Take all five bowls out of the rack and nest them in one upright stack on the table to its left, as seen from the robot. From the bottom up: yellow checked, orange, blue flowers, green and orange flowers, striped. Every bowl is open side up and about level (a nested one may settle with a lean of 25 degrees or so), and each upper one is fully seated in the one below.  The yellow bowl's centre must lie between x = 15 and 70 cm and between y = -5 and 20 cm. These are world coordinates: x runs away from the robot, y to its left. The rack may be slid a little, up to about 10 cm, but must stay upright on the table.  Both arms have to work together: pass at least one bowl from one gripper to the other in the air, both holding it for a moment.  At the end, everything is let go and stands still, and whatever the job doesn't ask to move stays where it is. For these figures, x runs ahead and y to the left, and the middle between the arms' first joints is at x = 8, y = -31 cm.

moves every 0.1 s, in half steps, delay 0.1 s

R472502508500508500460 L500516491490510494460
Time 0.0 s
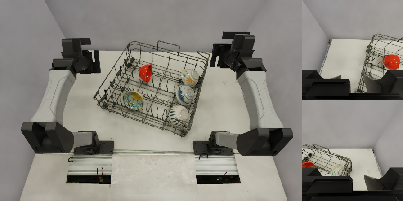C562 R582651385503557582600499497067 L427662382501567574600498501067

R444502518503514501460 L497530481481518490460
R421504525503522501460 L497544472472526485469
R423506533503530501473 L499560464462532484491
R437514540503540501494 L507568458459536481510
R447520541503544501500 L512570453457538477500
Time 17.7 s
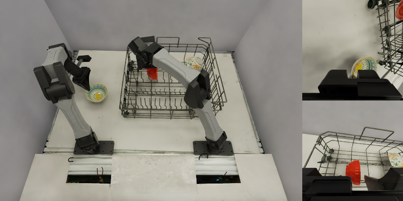C562 R501680403512572568599484501074 L412700374546589496582456465003

R506534495494500492500 L509484495500494491497
R506520495495500496500 L506486495499496494497
R502506499 L506486495
L503490496
L502492499
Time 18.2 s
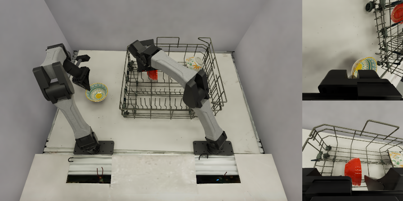C562 R501685402514574566598480501074 L413699374550587496581452467003

L501492502
L499494503
L499496503
hold
hold
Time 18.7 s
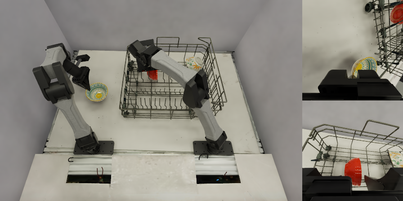C562 R501685402514574566598480501074 L413698374550587496581452467003

hold
R498514513500502504500 L490518503
R493528526500504509500 L480540506502500499497
R495538534500504509500 L479554507
R493544538500502509500 L478564505498502496497
R500540538499502507500 L487570500495502496497
R504532538499502507500 L495570498494504497497
R504522534499500507500 L500558496494504497497
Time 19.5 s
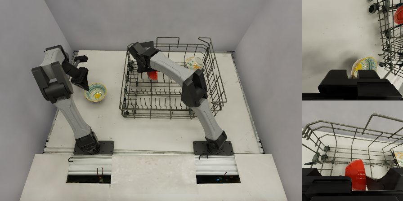C562 R501692406515574565598481499074 L410703375549587499582453467003

R501516529501498506500 L500546496494504497497
R498510522501496506500 L500538496495504496497
R495506516501496506500 L501536493494502497497
R494504514501498506500 L501532493494502497514
R495502512501498506500 L498530492494502497514
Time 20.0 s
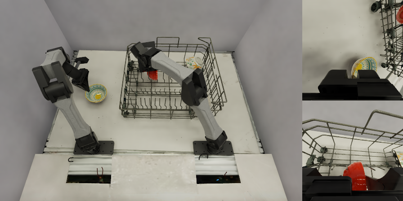C562 R503693408515574565598481499074 L410705376550587499582453467012

R495500512501498506460 L498526492494502497513
R496500509502498508460 L496524493495502498500
R497498508501498506460 L483500493495502498500
R501500506500500504460 L469474493
R503490505497500520460 L464448496506502503500
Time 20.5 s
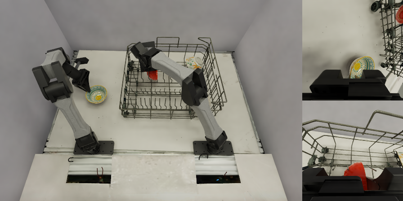C562 R502693409513574566599483500057 L408702376551586499581452467017

R505484506495500534460 L465432498517504507500
R507478505494500544490 L478430493523504510500
R507474505493500547490 L483424498529506512500
R505474504494502541490 L484436504529506512500
R506470503495500543490 L487464505521504509500
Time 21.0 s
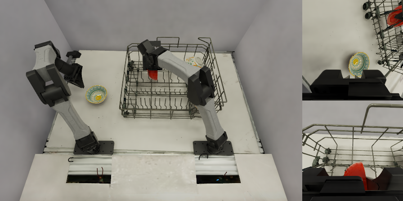C562 R503694409498578562600502500055 L405689375548587510583459462017

R506464503495500547490 L488492506510504506500
R508460503496500554490 L489506506505504504500
R507456501496500556490 L488510504
R507450501497498556490 L488510504
R506444503499498555490 L488510504
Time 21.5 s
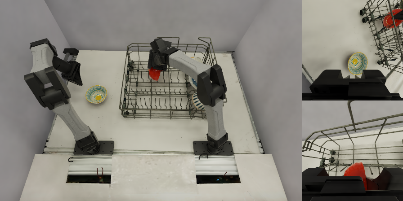C562 R506693409473578557594533499055 L405687375547587513583461459017

R502444504502498542490 L490508503
R502440504502500535490 L492508502
R502438504504500529490 L492508502
R505434504505500531490 L494508501
R505428504505500531490 L494508501
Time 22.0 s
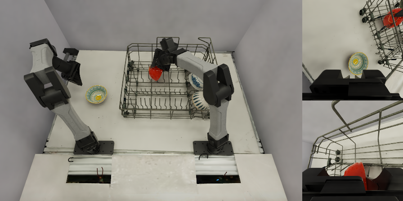C562 R506692409461575554588548498055 L404687375547587514583463458017

R505428504508502528490 L497506499
R501430506508502520490 L499506498
R498432505510502515490 L499504498
R498434505511502512490 L501504497
R499434507511502512490 L501504497
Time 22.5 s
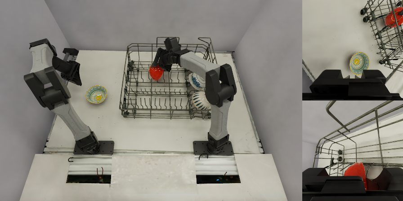C562 R507691409456573552584554497055 L404687376546588514583464458017

R501434506511504512490 L502504499
R498438505512502510490
R495448503511500508490
R496466505509500504490
R498482505505502502490
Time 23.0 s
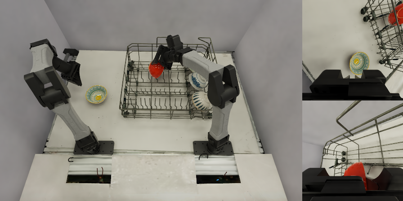C562 R507683409452568555582558498055 L404688375546588513583463458017

R498496505
R498508505
R498510505
R498510505
R498510505
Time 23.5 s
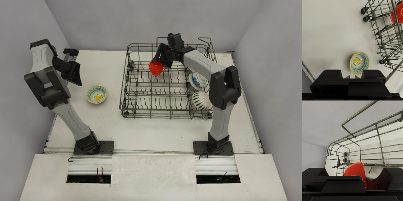C562 R507682409453568556581558498055 L404688375546588513583463458017

R497510504
R497508504
R497508504
R496510502
R496508502
R498508501
R499506503
R498500501
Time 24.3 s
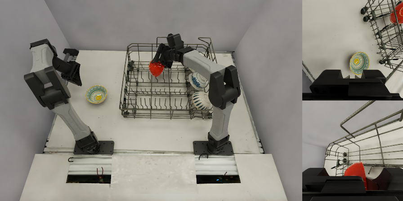C562 R507684410453568556582558498055 L404688375546588513583463458017

hold
hold
hold
hold
hold
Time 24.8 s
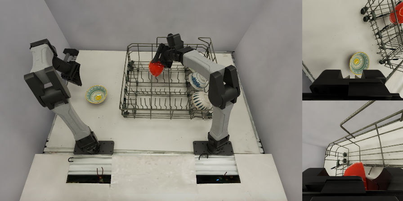C562 R507683410453568556582558498055 L404688375546588513583463458017

hold
R502470499509506500490 L522492502499500498523
R503438496517512502490 L542482503497500495523
R503418496522516502490 L554478504498498492514
R501392484513506504490 L562472506498498492500
R500376470503496505490 L564466505500496491500
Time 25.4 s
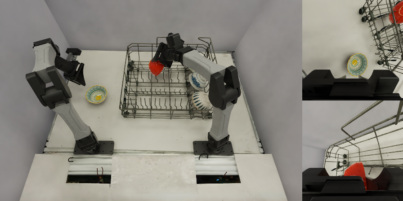C562 R507679411457566561582557496055 L409687376548587511582460458041

R498374461490486507490 L563462503502496490500
R499402455487486505490 L549462504503496492500
R503452453508460473490 L561454504504496491500
R508506455531436439490 L573448507503494489500
R514530461527444439490 L562452506504496491500
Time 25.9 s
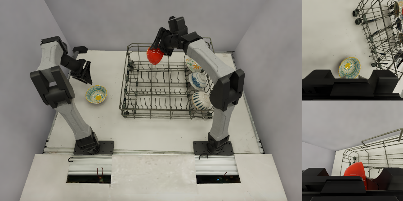C562 R506658410451562561583554512055 L419685377552585508580455461040

R508528469543434426490 L570446509506496490500
R507520478558424416490 L573444510505494488500
R508516489550438431490 L558452508504494491500
R512510494557432423490 L567448508506494490500
R517506498564426415490 L576446508505494488500
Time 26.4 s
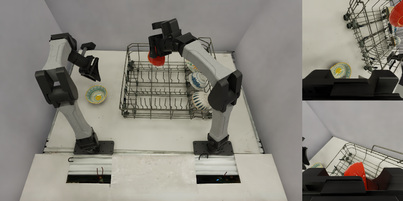C562 R504661406452565560580505559055 L433680377556582506578449462040

R518506500553440429490 L560450507506494490500
R514504497559432422490 L569448511508496489500
R516496496568424415490 L574446513507494487500
R517486498559440431490 L557452511506494490500
R516474496567432425490 L567450512507496487500
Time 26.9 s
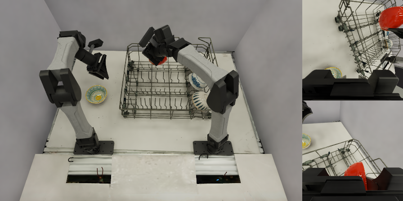C562 R505667405456567559545459580055 L444675378560580504576445464040

R513458502575424418490 L574448513507496487500
R515456503564440433490 L558454512508496489500
R507464474549454452490 L566456513507496487500
R499472446537468467490 L567460512504494487500
R501478436528478476490 L561462513505494488500
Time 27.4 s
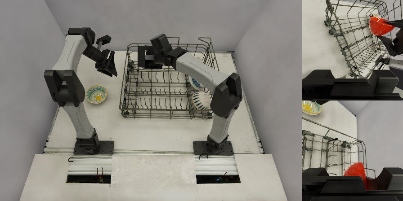C562 R504667401457565562497430571055 L456671379564577504573441466040

R495480426525480478490 L569462516506496486500
R495480426525482483490 L576464517506496486500
R505484436523488484490 L569468516504496487500
R505490432520488483490 L572470517503496485500
R505490436520488483490 L569474516503496485500
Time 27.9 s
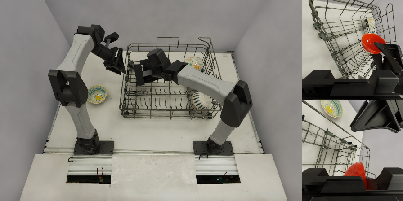C562 R501668386455564562482426565055 L469667380568573504570437466040

R508492437520490483490 L566478518502494486500
R511490456518492486490 L549482515503496489500
R514488466517494489490 L542486516502496490500
R516488474515496490490 L538488516502496490500
R517490471515496490490 L539488514502498490500
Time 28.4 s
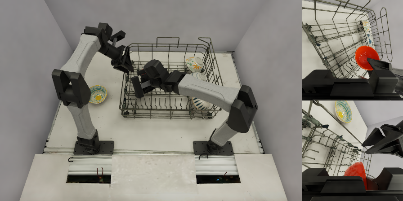C562 R499669378455564562474424560055 L476666381571571505568434468040

R513492468514496488490 L536488513503498492500
R513492473512496489490 L535488511503500492500
R516492478513496491490 L531488511503500492500
R519494481511498492490 L527490513503500492500
R520494478511498492490 L526488511503500492500
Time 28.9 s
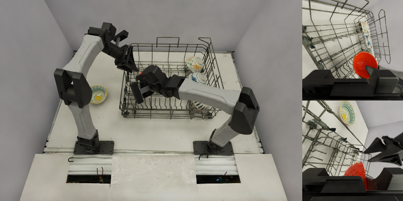C562 R498669373455564563471423557055 L480666381572570504567433469040

R516492478511496492490 L526488511504500491500
R517490485511498492490 L523486510505500493500
R518490491510498493490 L518488509503500494500
R521490496510500493490 L514490506504500495500
R521490496508500494490 L513490507504500495500
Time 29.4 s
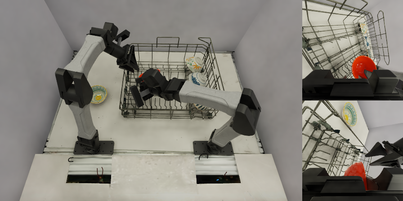C562 R498669371455563563469423556055 L482666382573569505566432469040

R521490496508500494490 L513490507504500495500
R519490497508500494490 L512490505
R516492496506500495490 L509490504
R510496497504500495490 L506492503
R505502497 L504494503
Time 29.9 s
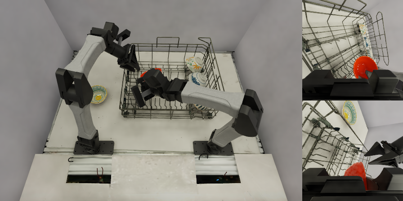C562 R500667371456562565468421553055 L484665382574568505566431469040

R504506498 L501496502
R502506499
hold
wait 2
L517514493497500499500
L532528488495500498500
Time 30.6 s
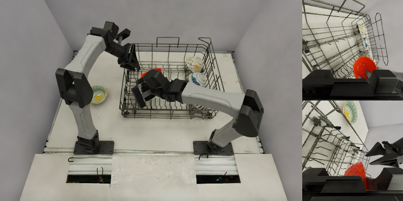C562 R500668371457562565467422553055 L484665383574567506565431468040

L541540483493500499500
L534536482493498499500
L526526493
L519518501
L515516503
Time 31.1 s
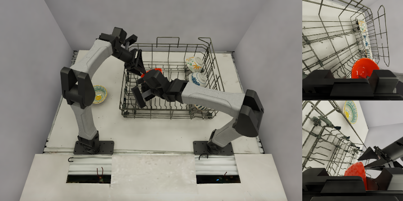C562 R500668371457562565467422553055 L492671381575566502564429470040

L511514503
L511516499
L508518498
L505522497
L502518499498498505500
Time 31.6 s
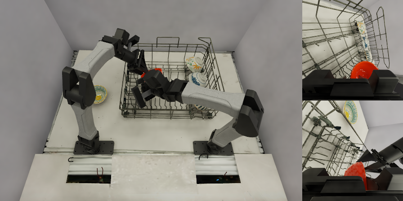C562 R500668371457562565467422553055 L495673381576565503563428470040

L499516498498498505500
L497516499498498505500
L496516500498496505500
L493514499498496505460
L491514500498496505460
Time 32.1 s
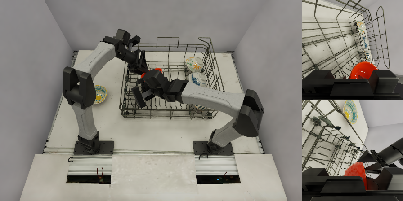C562 R500668371457562566467421553055 L496673381576565504563429469016

L490514498498498505474
R497504499 L495508494496500502495
R497504499 L495508491
R497504499 L495508491
R497504499 L495508491
R497504499 L495508491
R497504499 L496508493
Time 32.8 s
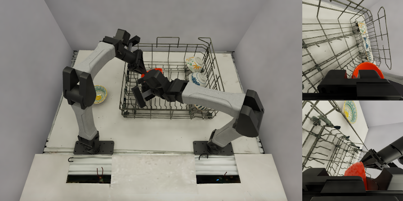C562 R501668371457562565468422553055 L495674381575566504564429470005

L497504495
L498502496
R497498504
R497498504
R497498504
R497498504
R497498504
R497498504
R496498502
R497498504
R497498504
R499498503
R499496503
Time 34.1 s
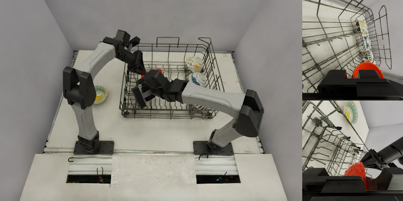C562 R500668370457563565467422553055 L495674381575566504564429470005

R499498503
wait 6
R500496500501500502520
R501494497501500502520
R501494497501500502519
R506504495 L503496501
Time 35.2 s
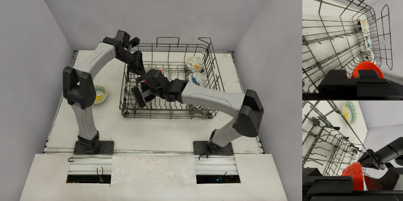C562 R499667371455560566467420551075 L494675380573568503566430473004

R527492474495504498500 L504492503504502495496
R546474458494504497500 L505494502504502495496
R556466448493504495500 L505494502504502495496
R577478462486510491500 L476484501510500502496
R591502484480516483500 L446472501515494508496
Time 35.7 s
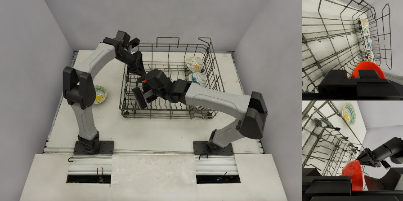C562 R504661367455559567468420550075 L494675379574568503566430473004

R600526502475520477500 L422462498519490510496
R587536502474516475500 L430464500516490510496
R589544497471516475500 L426464500516490510496
R587544493469512475500 L425470499514490510496
R594544498466514475500 L413472493514490513496
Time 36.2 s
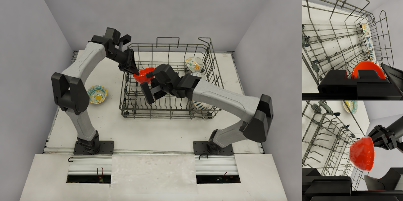C562 R515662372467566567466425557075 L482668378570570513570436470004

R579538492470512477500 L428476497513490511496
R576540490468510478490 L427476495513492511496
R576546490466510477490 L426478491514492513496
R587552493462512475500 L413478489514490513496
R573548489466512477500 L425482494511490512496
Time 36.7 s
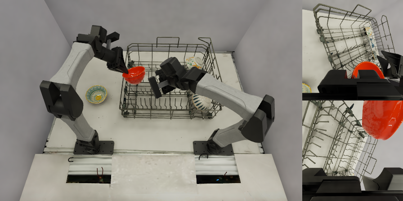C562 R530665379481574564466434567065 L466663377563574524577444470004

R571550485463510476500 L425482494514490513496
R573550484463510476500 L422488493514492513496
R585552490460514476500 L409488491515490515496
R573546484465512480500 L425490494512492514496
R571546481465512480500 L425498494513492516496
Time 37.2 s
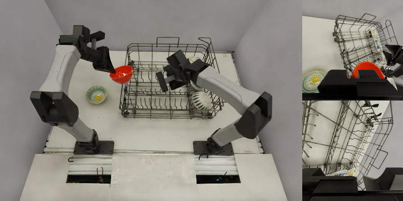C562 R542669383494581558465444575065 L451660375555576535583452472004

R572544483463512481500 L423508491513492516496
R582544489462514479500 L410512488515490517496
R570540484466512482500 L423508495515490515496
R569542480464512483500 L432520499518492518496
R570540479463512481500 L435536500520492521496
